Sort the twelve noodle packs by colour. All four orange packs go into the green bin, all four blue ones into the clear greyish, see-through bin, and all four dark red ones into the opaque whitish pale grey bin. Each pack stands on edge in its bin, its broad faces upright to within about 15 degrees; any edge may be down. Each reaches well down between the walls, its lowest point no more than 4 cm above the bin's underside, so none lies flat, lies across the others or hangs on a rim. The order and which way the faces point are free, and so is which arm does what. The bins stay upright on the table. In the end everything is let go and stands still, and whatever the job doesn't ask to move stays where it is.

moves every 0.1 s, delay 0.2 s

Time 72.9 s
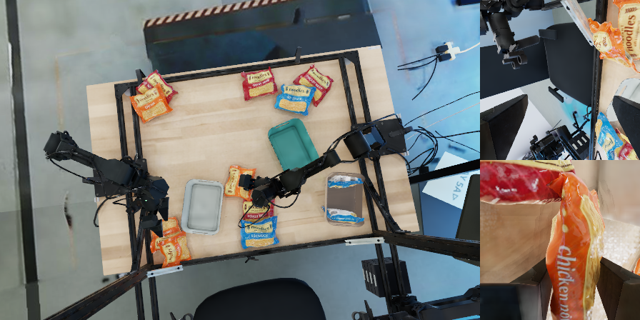C581 R502858283433573515429431514032 L438806241527558423501580560079

R499475500
R499463500
R499454501
R500449500
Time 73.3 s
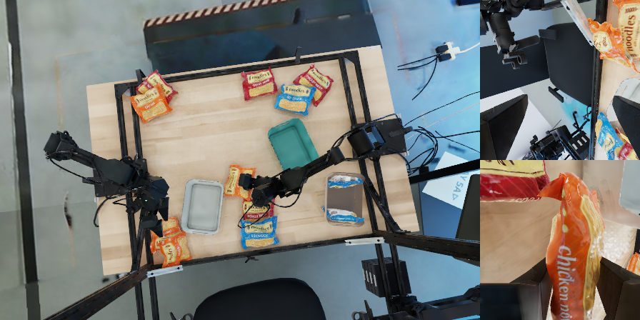C581 R502850283433573515429431514032 L438806241527558423501580560079

R499449500
R500450500
R499449501
R500450501
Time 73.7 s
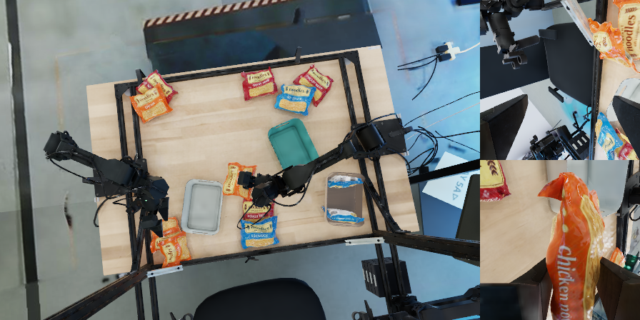C581 R501831282433573515429431514031 L438806241527558423501580560079

R500450501
R500469501
R500488501
R499500500
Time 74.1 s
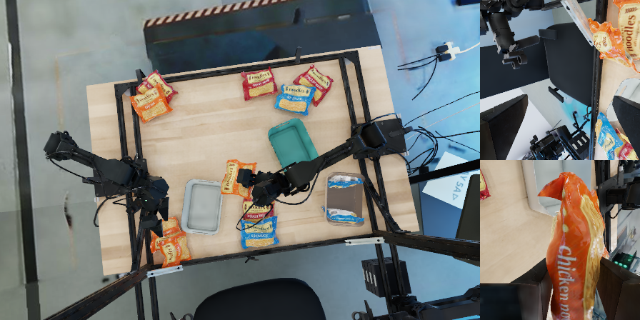C581 R501812282432572515429431514031 L438806241527558423501580560079

hold
hold
hold
hold
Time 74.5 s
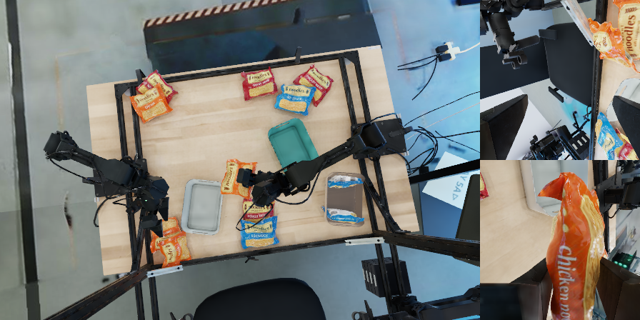C581 R501812282433573515429431513031 L438806241527558423501580560079

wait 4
R502501502498501499490
R508505507495504496490
R517510513491507491490
R525514518487511487490
R534516521484515484490
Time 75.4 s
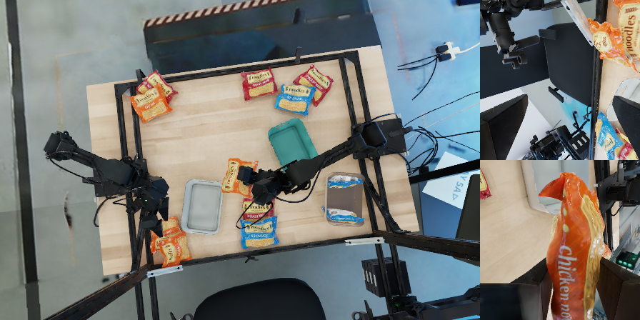C581 R503812284436575514427434519031 L438806241527558423501580560079

R542518523482519481490
R549515523480523479490
R555512522480527477490
R558508519481529477490
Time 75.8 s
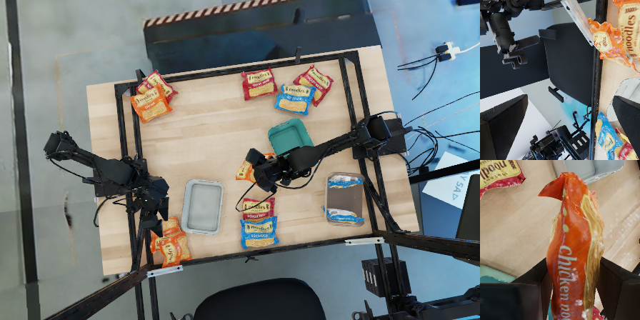C581 R517818293457590508423459549031 L438806241527558423501580560079

R558505515482530477490
R556501510484529477490
R550496506486527479490
R541495504490523482490
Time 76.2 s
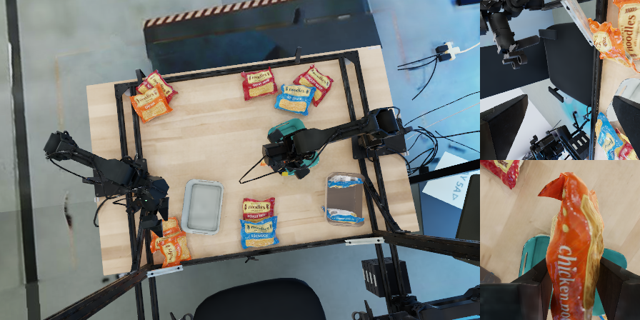C581 R539819300489599496444497583031 L438806241527558423501580560079

R531495501493518486490
R519496500496511492490
R508498500498505497490
hold
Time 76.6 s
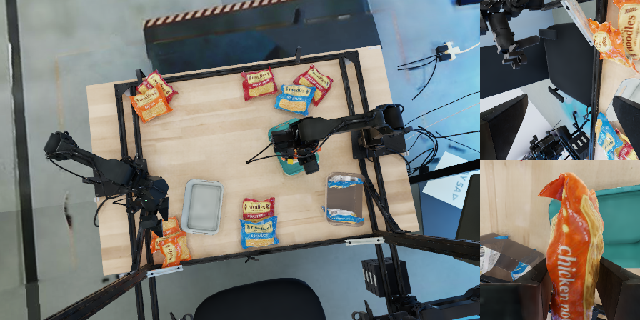C581 R554817302508598484473518595031 L438806241527558423501580560079

hold
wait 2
R502509497500499500490
R502516494501498500490
R502525495
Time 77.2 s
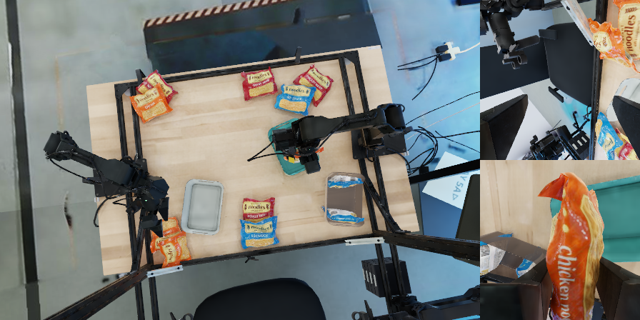C581 R555817302509598483476519595031 L438806241527558423501580560079

R501527497502499501490
R500528499
R500527499
R501526499
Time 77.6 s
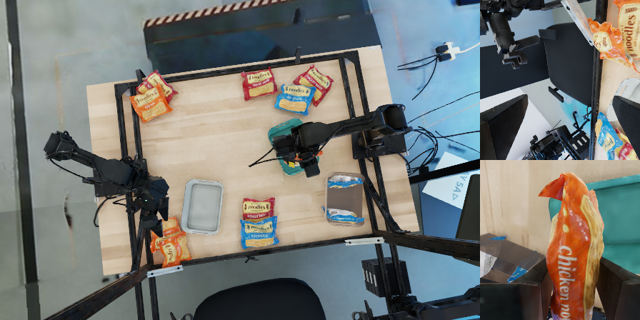C581 R556827300509598484473517595031 L438806241527558423501580560079

R500525499
R501521497
R502520496
R502516495
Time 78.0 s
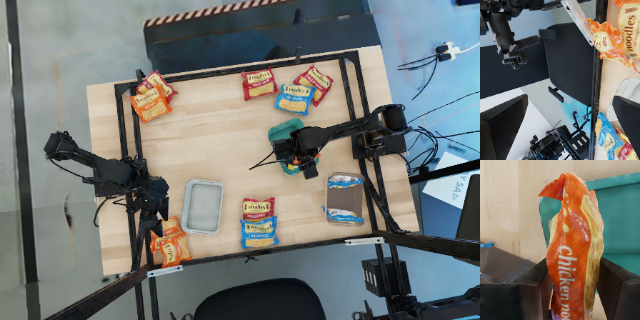C581 R557837299508599485473517595031 L438806241527558423501580560079

R503515494
R502514496
R501513498
R501508500
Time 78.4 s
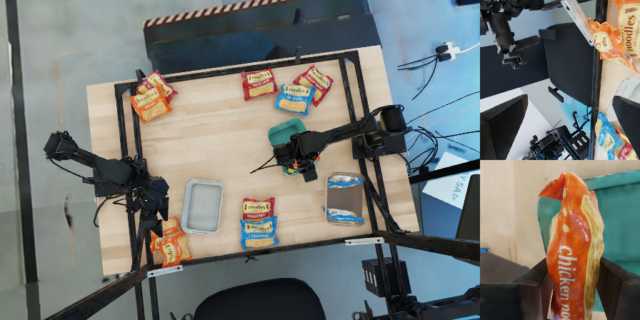C581 R558843297508599485473517595031 L438806241527558423501580560079

R501503500
R500500500500500499518
R500500501500500500518
R499499501500500500516
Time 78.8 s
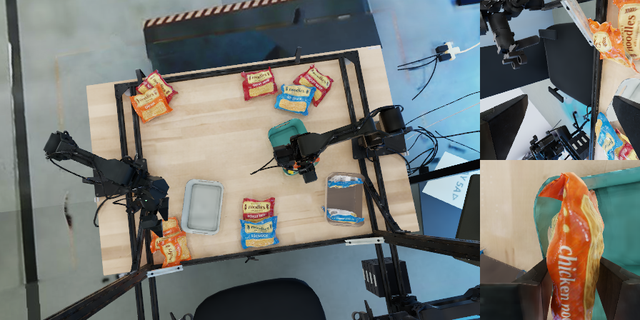C581 R558845297508599485473517595031 L438806241527558423501580560079

R500499501
R499493502
R499489502
R499486503
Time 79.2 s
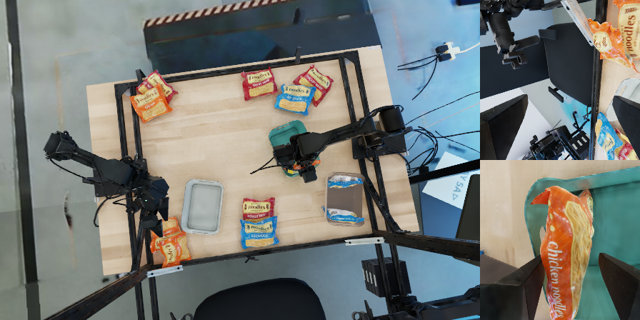C581 R558845297508599485474517595048 L438806241527558423501580560079

R499486503
R498485502500500500506
R499486502500500500506
R500477502500500500529
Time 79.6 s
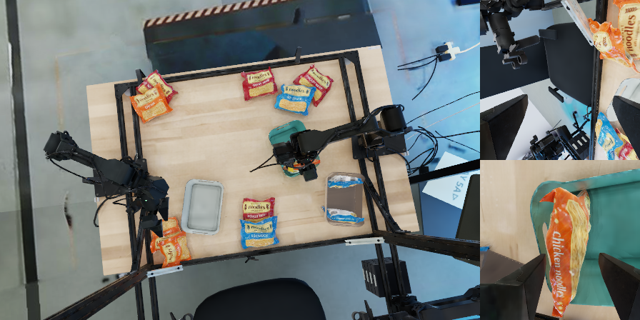C581 R557840298509598485474517595049 L438806241527558423501580560079

R499467501500500500526
R499477501500500500516
R500493501
hold
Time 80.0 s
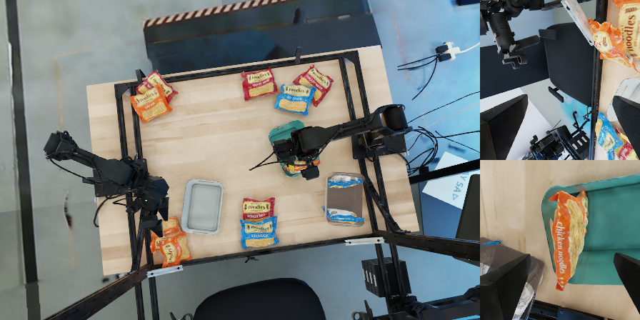C581 R557830299509598485474517595078 L438806241527558423501580560079

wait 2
R500500502501502500500
R498501507501506501500
R495503513501512503500
R493505520502520505500
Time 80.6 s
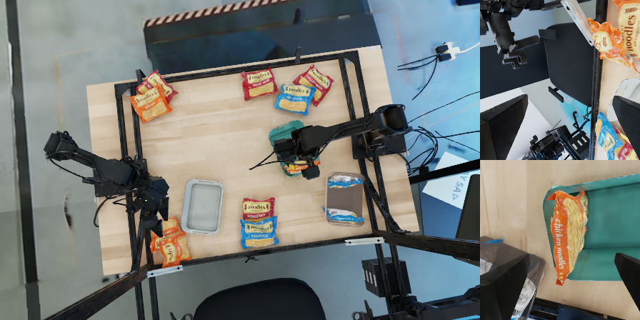C581 R557829299508598485475517595079 L438806241527558423501580560079

R492506527502526506500
R492506532502531507500
R492506537502535508500
R493506541502538509500
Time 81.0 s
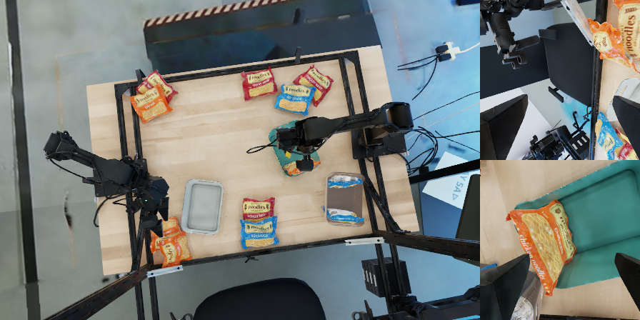C581 R554831308497599486503514599079 L438806241527558423501580560079

R496507544501540510500
R499507546500543511500
R502506547500544512500
R505505548500544513500
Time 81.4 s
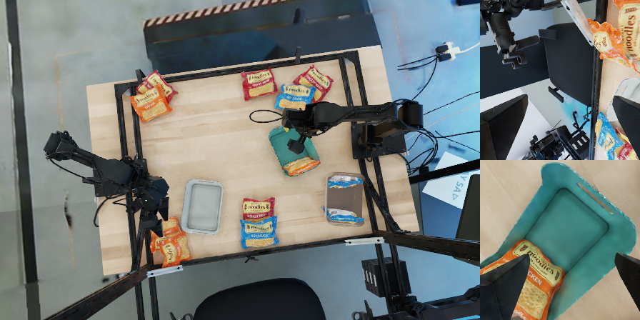C581 R551834324480598495552515584079 L438806241527558423501580560079

R508504547499543514500
R511504544498542514500
R514504541498539514500
R516504537498536514500
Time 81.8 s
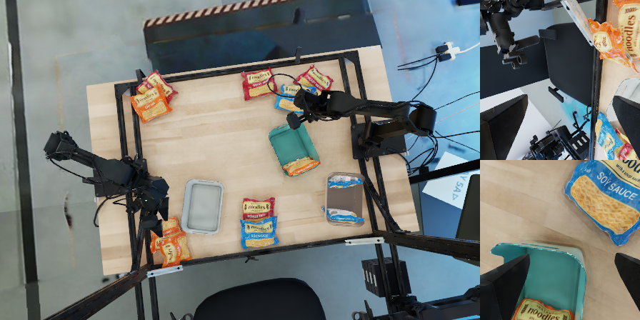C581 R553836344465593512587528540079 L438806241527558423501580560079

R515502533499532513500
R515502527499527511500
R513501522499522510500
R510500516499516508500
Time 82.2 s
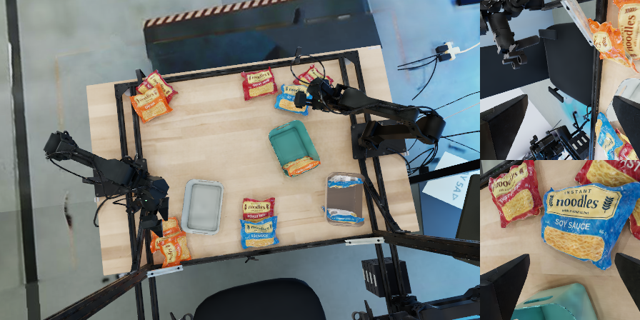C581 R559837358459586529589545496079 L438806241527558423501580560079

R506500509500510505500
R502500504500504501500
hold
hold
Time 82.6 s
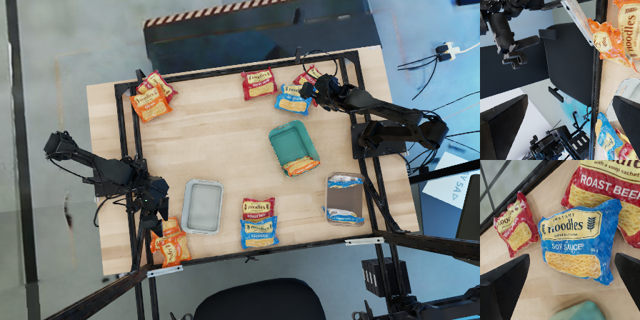C581 R563838364457583537582552478079 L438806241527558423501580560079

hold
hold
R500514500500499498500
R501530501499498495500
R501525500499499495500
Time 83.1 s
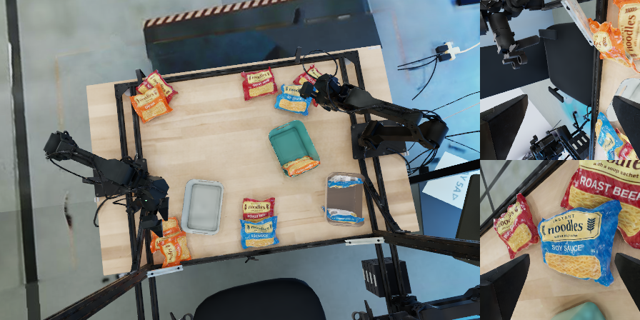C581 R563838364458583537583552477079 L438806241527558423501580560079

R500523500499499496500
R500528500499498496500
R499525501499499497500
R497516500
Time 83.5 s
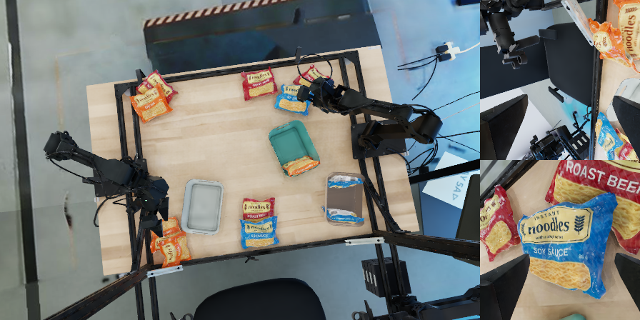C581 R563849364462586535586546479079 L438806241527558423501580560079

R490508502
R485505503
R484504505499500494500
R485507503497500488500
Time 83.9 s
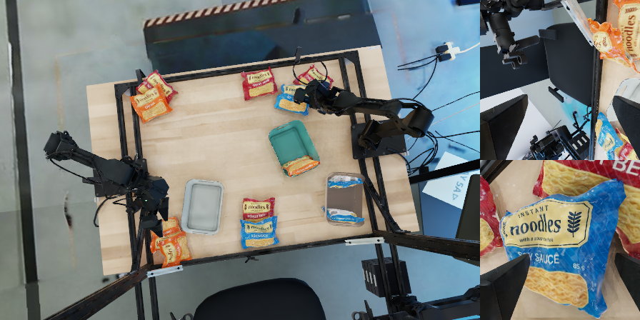C581 R560855364464587534587544479079 L438806241527558423501580560079

R488508503496500483500
R489509503495500481500
R488509503496500480500
R490511502495500479500
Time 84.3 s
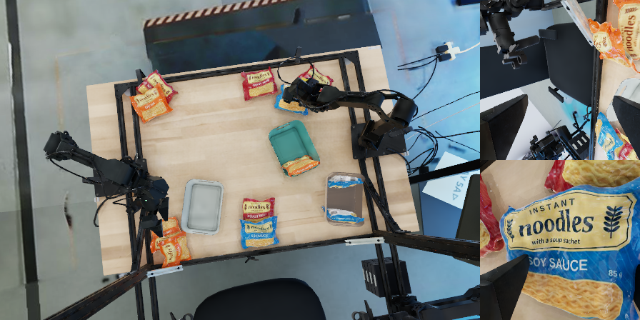C581 R554857366479593531593528478079 L438806241527558423501580560079

R493506501498500493496
R497503500501501508500
R496500500504500517491
R495497500504500519493
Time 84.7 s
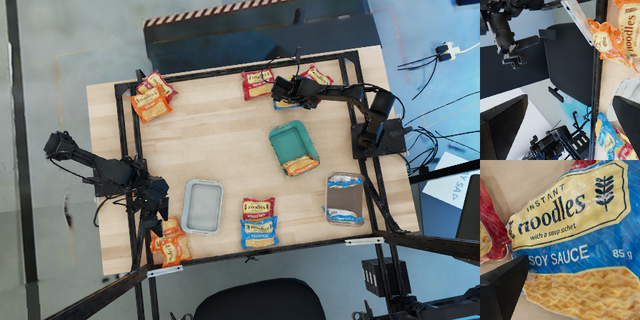C581 R550859368493596529596514477078 L438806241527558423501580560079

R495497500504500517487
R493496502504500516490
R493496502503500514481
R494497501502500512486
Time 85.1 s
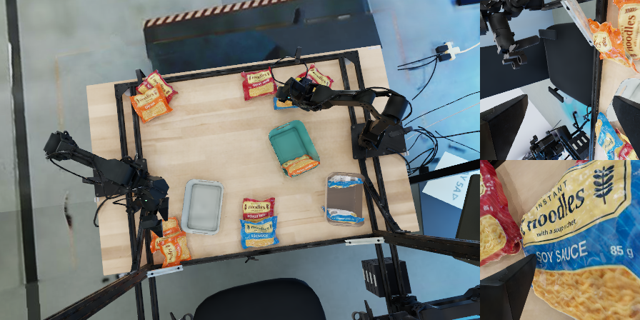C581 R548858367471590533590537479064 L438806241527558423501580560079

R495499501502500511478
R494499501503500511485
R495497500502500507473
R498495500500500502477
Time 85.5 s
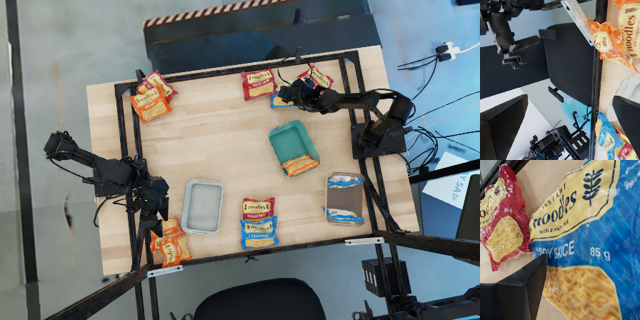C581 R545857368456582536583553480043 L438806241527558423501580560079

R498493500500500501464
R498494501500500500465
R498493501500500500466
R499491500
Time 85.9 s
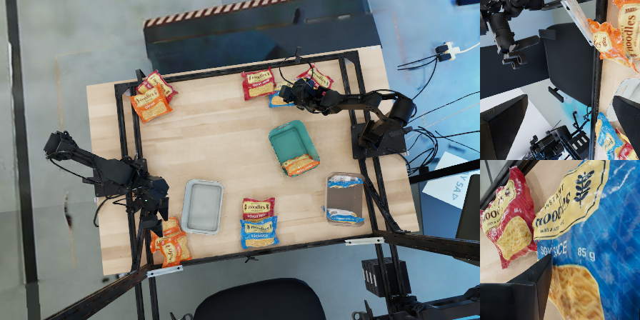C581 R544856368453580537581556481035 L438806241527558423501580560079

R500482500
R500474500
R500462500
R499454500
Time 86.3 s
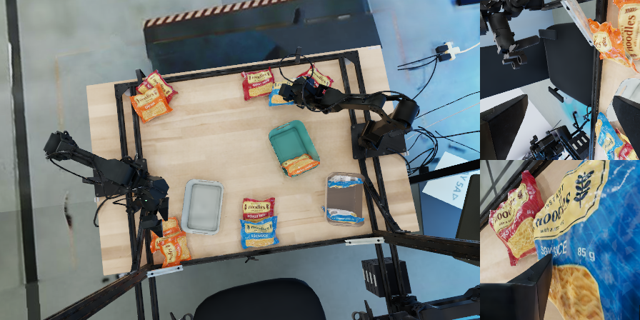C581 R544850368453580537581556481035 L438806241527558423501580560079

R499449500
R500450500
R500450500
R500451499
